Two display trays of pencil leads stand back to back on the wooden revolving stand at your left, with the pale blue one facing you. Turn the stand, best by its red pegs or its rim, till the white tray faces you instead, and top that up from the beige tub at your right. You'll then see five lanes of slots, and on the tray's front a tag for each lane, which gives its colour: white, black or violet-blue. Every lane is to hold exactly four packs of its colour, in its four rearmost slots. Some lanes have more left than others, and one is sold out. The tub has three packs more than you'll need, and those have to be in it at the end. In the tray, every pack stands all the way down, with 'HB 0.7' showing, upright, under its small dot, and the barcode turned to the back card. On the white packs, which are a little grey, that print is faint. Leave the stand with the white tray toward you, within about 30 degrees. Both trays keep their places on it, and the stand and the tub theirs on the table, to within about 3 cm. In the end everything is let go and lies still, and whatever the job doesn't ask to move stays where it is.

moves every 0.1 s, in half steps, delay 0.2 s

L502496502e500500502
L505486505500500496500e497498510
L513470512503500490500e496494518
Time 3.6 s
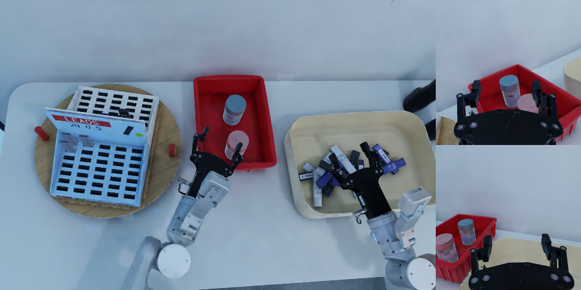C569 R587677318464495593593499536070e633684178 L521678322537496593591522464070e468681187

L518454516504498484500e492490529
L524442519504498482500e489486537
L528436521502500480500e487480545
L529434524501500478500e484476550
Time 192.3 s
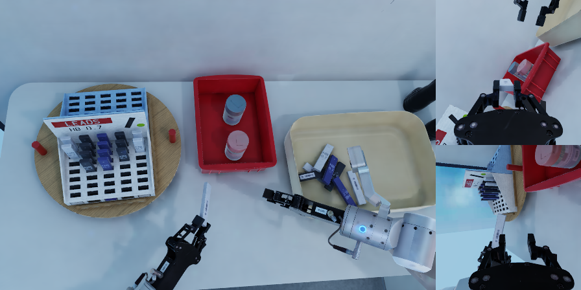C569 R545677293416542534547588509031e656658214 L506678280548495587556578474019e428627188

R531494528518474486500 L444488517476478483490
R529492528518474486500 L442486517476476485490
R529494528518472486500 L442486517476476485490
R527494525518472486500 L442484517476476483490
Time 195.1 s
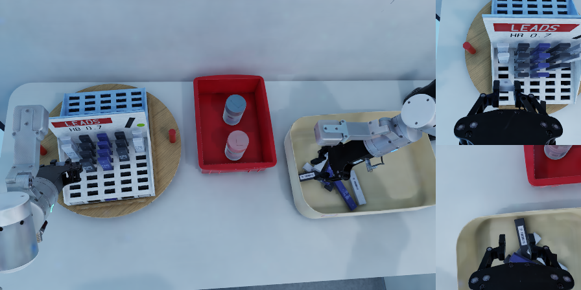C569 R576696311455589489492508599031e636619246 L442673305492581558599501512019e427615190

R503508504507492495500 L500506514494498499490
R503508508509492495500 L499508512494498497490
R502508504506492497500 L499508510
R500506502504492497500 L499508510496500500490
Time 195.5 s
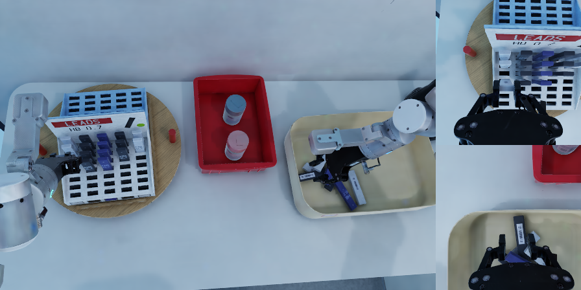C569 R577699311459591490485504599031e634618247 L442674308492583555599501514019e428615195

R502510502505492495500 L499510510494500499490
R500508502504494497500e489486505 L499510508
R500506504504494498500e492484503 L499508508496500500490
R503506504507492495500 L497508508494498499490
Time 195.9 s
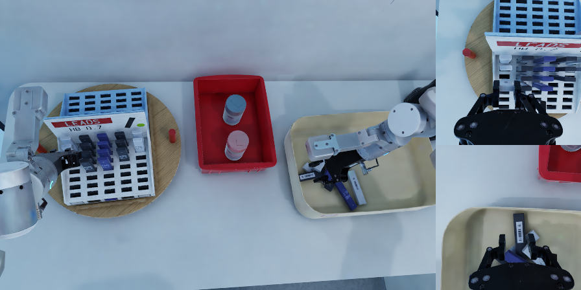C569 R577702311462592490481502598031e633618247 L441675310492584553599500514019e429615198

R500502504504496497500 L499506506
L502504502
R498496504
R498496504
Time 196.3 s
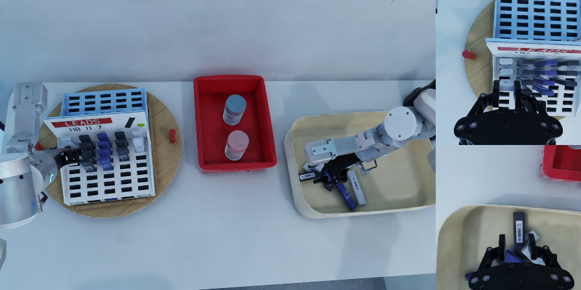C569 R578703311464593491477500597031e633616248 L441676311492585551599500515019e430615200

R498496502
hold
hold
hold
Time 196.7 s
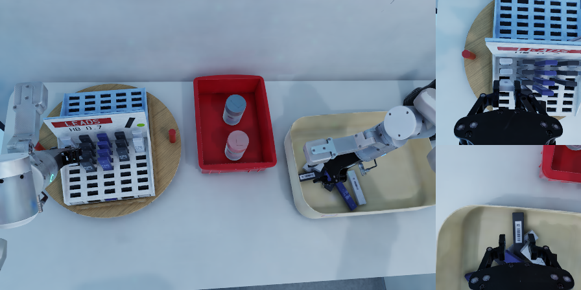C569 R577702312464593492477500597031e634616247 L441676311492586551599500515019e430615200

hold
R517490496502516504509
R531482490503532508509
R544474485505538511506
R542472483505536511500
R542474483503536510500
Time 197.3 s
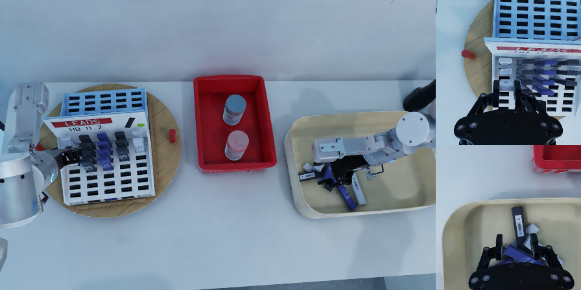C569 R583699310459591502499497600040e645614241 L441676311492586551599500515019e430615200

R540474483503536510500
R540476483505538511500
R540476483505538511500
R543478481503536510500
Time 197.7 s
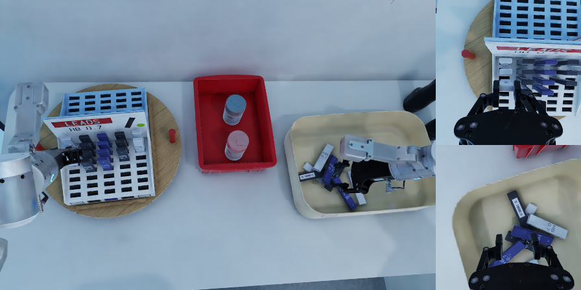C569 R591694308455588517526495596040e660613231 L441676311492586551599500515019e430615200

R541482481503536510500
R541486481505536511500
R541488479503536510500
R541490479503538510500
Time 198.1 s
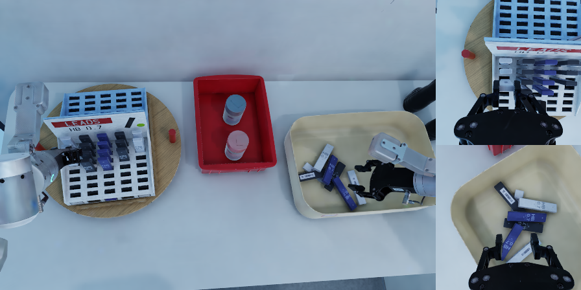C569 R599690305456584532551494586040e670614219 L441676311492586551599500515019e430615200

R541488481503538510500
R524496485501520506500
R522496487501518506500
R524494489503522506500
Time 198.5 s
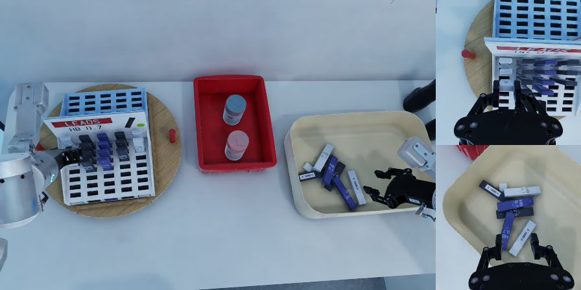C569 R606688302459581542567496574040e675615210 L441676311492586551599500515019e430615200

R526496487501522506500
R513498492500512504500
R511498493502510504500
R513496493502512504500
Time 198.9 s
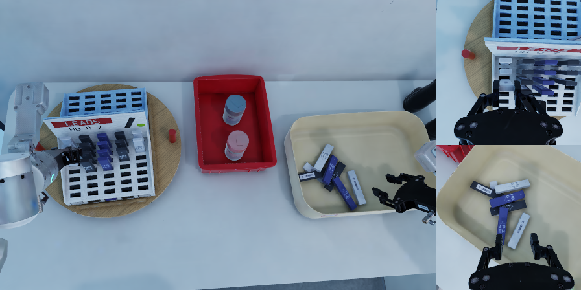C569 R610687301462578549577498563040e678616204 L441676311492586551599500515019e430615200

R515498492500514502500
R513498493502512502500
R511498491502512504500
R513498492500512504500
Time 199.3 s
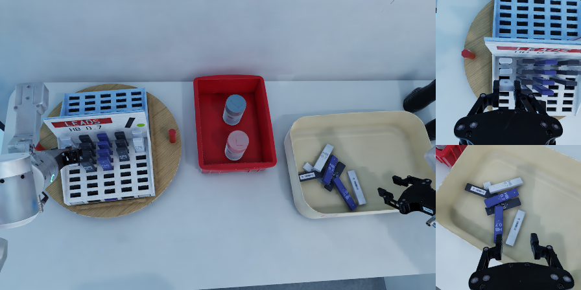C569 R612686300465577553582498557040e679616201 L441676311492586551599500515019e430615200

R507500495500506502500
hold
hold
hold
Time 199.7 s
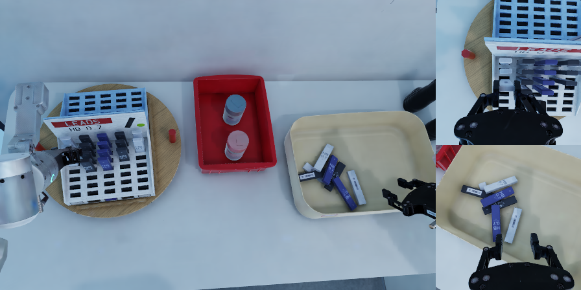C569 R614686299466577555585500553040e679616199 L441676311492586551599500515019e430615200

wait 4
R495516505491510495489
R490534513481518490489
R480542514475518489493
R480544516475520489500
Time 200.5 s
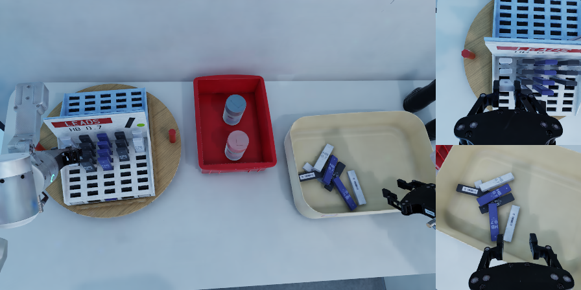C569 R614689300473581552589500546031e678616203 L441676311492586551599500515019e430615200

R485526510487510494500
R485522508489508495500
R495526509485514492500
R487526510485512492500
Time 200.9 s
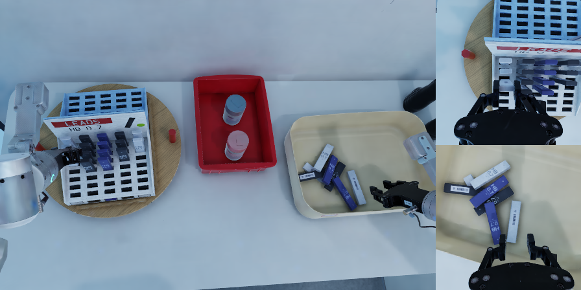C569 R612696303485589542594500534030e672618216 L441676311492586551599500515019e430615200

R491516507493506495500
R493514505494504497500
R496516503492506497500
R494516503491506495500
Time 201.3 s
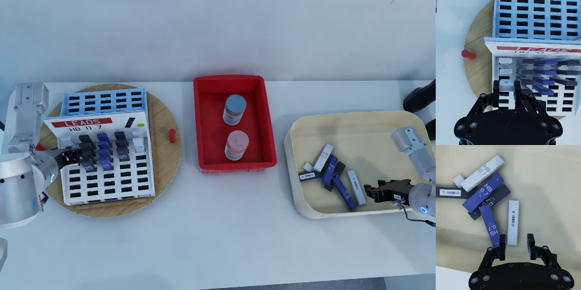C569 R611699304489592538596499529030e668618221 L441676311492586551599500515019e430615200

R494516503491506495500
R493514505492506497500
R495512505492506497500
R498508504496504498500
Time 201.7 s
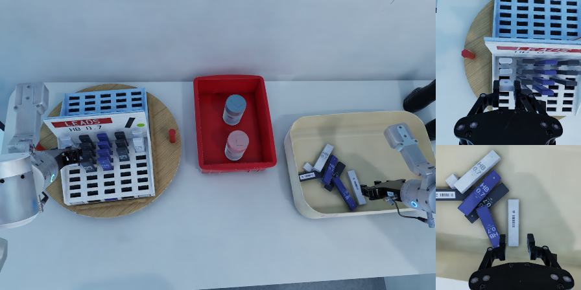C569 R610702304494594532597498525030e665619225 L441676311492586551599500515019e430615200

R498504504
hold
hold
hold
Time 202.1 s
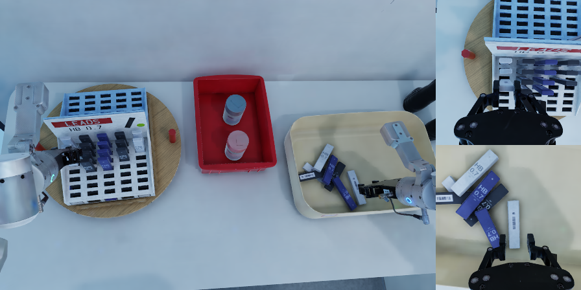C569 R609703305495595531597498523030e663619227 L441676311492586551599500515019e430615200

R498506502498500502500
R498512502496500503500
R500512500
R502514500496498502500 L498504502
R500516502496498503500 L495508505
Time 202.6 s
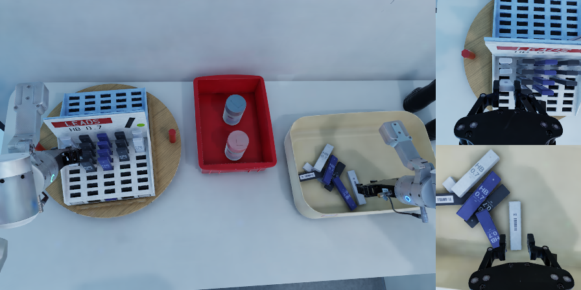C569 R609705305493595529597500523030e663620228 L441676311492586551599500515019e430615201

R502514502 L495508505
R502514500496500502500 L498508504
R500514500496500503500 L500508502
R500512502 L498508500
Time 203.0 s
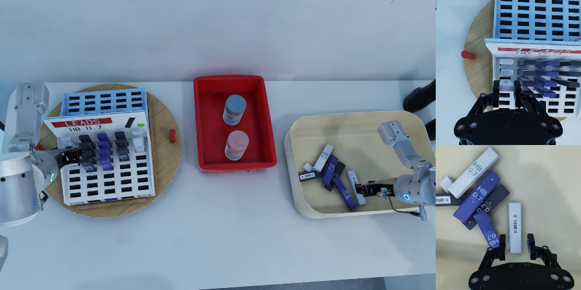C569 R609707306491596527597502523030e662621229 L441678312492586551599500515019e430615201

R500514500496500502500 L498508500
R498516500 L500510502
R500514500 L500508500
R500512498 L500512500
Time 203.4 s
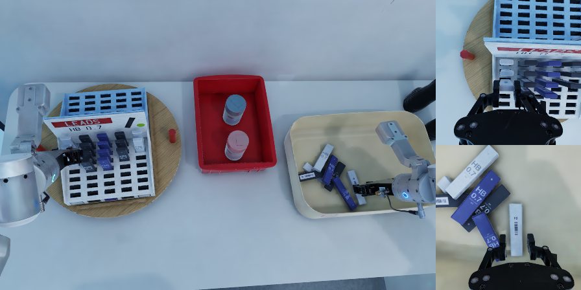C569 R609710306490596525597504523030e661621229 L441679312492586551599500515019e430616201

R500514500 L498514500
R500514500 L498512500e500492498
R498514500 L498512500e500490498
R498514500e495494505 L498508502
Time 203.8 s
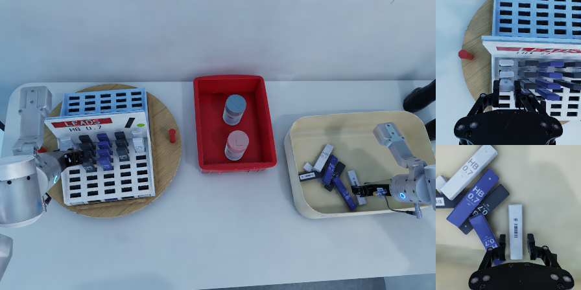C569 R609713306490596525597504523030e661622230 L441682311492586551599500515019e431616201

R498512498e495494505 L500506502
R502508502 L500508502
R500506504 L500512502
R500506502 L500514502
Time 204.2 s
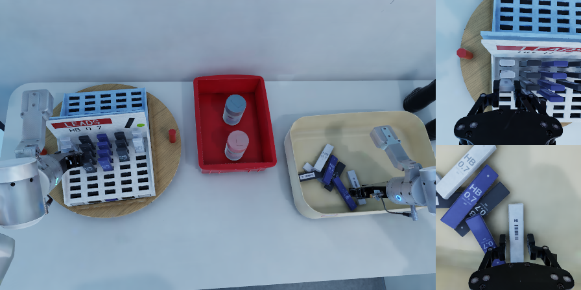C569 R609715306490596524597504523030e660622230 L441684312492586551599500515019e431615202

R498504498 L498512502
L498512500
R500500500 L500500500
L500500500
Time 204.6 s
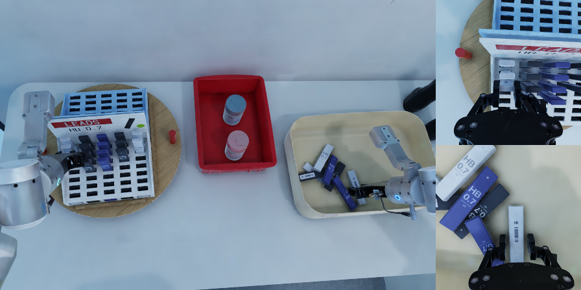C569 R609716306490596525597504523030e660622231 L440685312492585552599500515019e431616202

hold
hold
hold
hold
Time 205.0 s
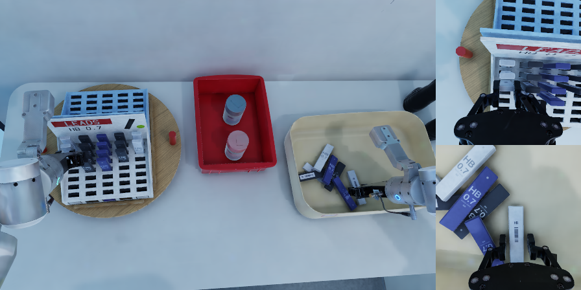C569 R609716306490596525597504523030e660622231 L440685312492586551599500515019e431616202

L500502500502500500514
R500502500 L500502500502500500509
R500502500500500500480 L500502498500500500506
R500502500500500500480
R500500500500500500487
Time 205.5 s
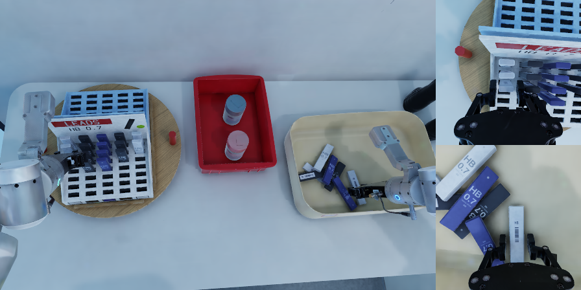C569 R609716306490596525597504523023e660622231 L441685312492585551599500515028e431616202

R500500500500500500492
R500500500500500500492
R500500500500500500492
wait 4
R502472498 L501474488
R502442496 L505448476504502500500
R492416499505494507490 L513426455514512498500
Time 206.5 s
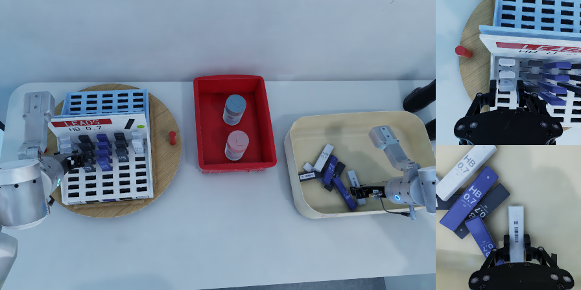C569 R609715305490597524597504523019e661621230 L441684311492586551599500515028e430615199

R484406500509486511490 L522422432521518494500
R478412499508480515490 L532442435517520492508
R474420501510476519490 L544462453513520492508
R480442502508482515490 L538478470509516495506
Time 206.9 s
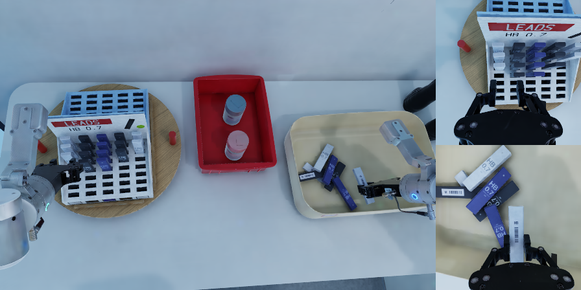C569 R605697304479594526593511535019e665617226 L447670300503579562600495502032e426614185

R474448497508482513490 L547488479507516495500
R461446491508474517490 L562494485507522493500
R470458494507482513490 L548498490505516495500
R465470494507484513490e505482495 L548502488503516494500
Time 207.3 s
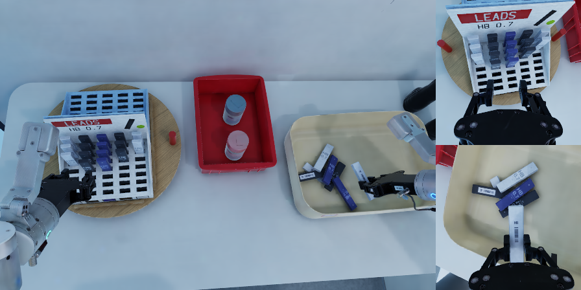C569 R598687302465590526585519549019e667615223 L457667296514575565599491488035e425615178

R445472485508476517490e502482496 L564504486503522494500
R465478490507484511490 L546506489502514496500
R461488489507486511490 L546504489503514494500
R445492485506480515490 L560504487503520492500
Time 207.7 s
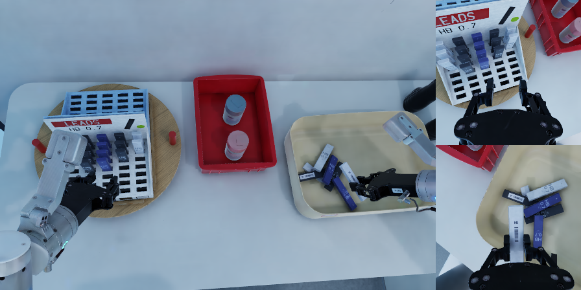C569 R590683300453585525576524560019e668614222 L467667294524572565597488477035e425615177

R434498478506478515490 L568504484503524492500
R434500478506478515490 L568504484505522495500
R436500476506478515490 L568504486505522495500
R440500479505480513490 L568506484503522492500
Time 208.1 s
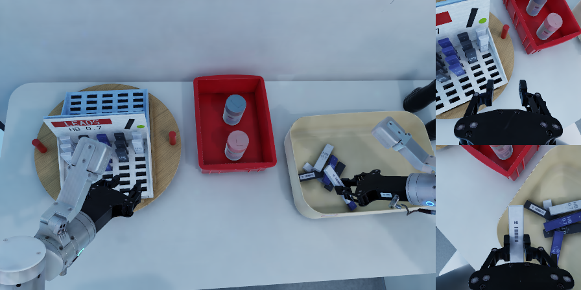C569 R578682297441578521563528572019e667615224 L480666292537568563591485462035e425615178

R442502477505480513490 L562506485503520492500
R442500479505482513490 L560504485503520494500
R446502481505484513490 L558504487503520494500
R448500484505482513490 L558504489503520494500
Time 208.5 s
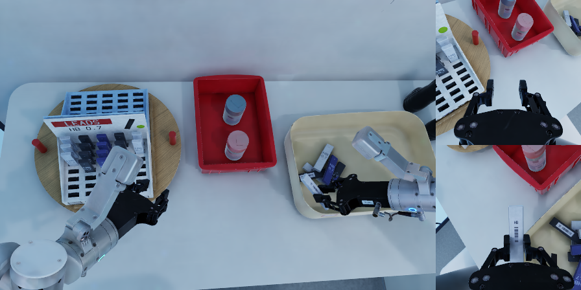C569 R567682293433572516551531580019e665616226 L491666290548565559585483450035e425615180

R452502484505482513490 L554506486503520494500
R454502484505482513490 L554504486503522494500
R456502485505482513490 L550504488503524492500
R457500487507482513490 L545504491505524493500
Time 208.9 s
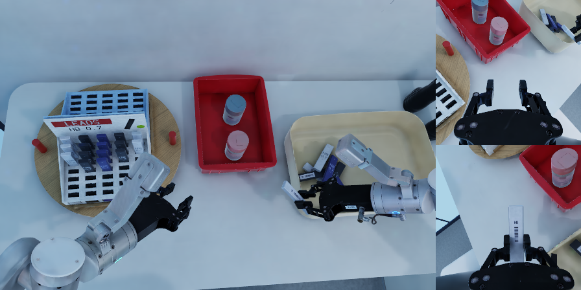C569 R557681290424565509537532587019e662618229 L502666287559561553576481438035e426615183

R461500487507480513490 L541506493505524493500
R461502485506480515490 L541506491503524492500
R465502488506480515490e478526515 L537506492503524492500
R467502488504478515490 L535506492505524493500
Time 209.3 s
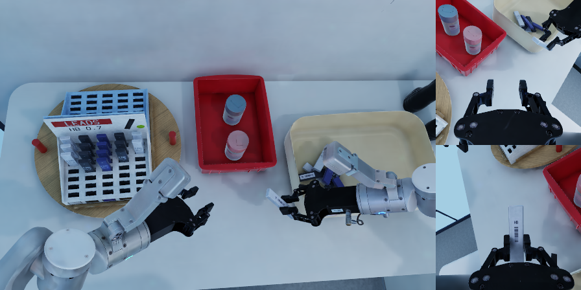C569 R549681287417556501522530593019e658621233 L511665286571555544562480424035e427616188

R467500492506478515490 L531506494505524493500
R469500492506478515490 L531506492503526492500
R471500492506480515490 L529506493503524492500
R475502493506480515490 L527506495505520495500
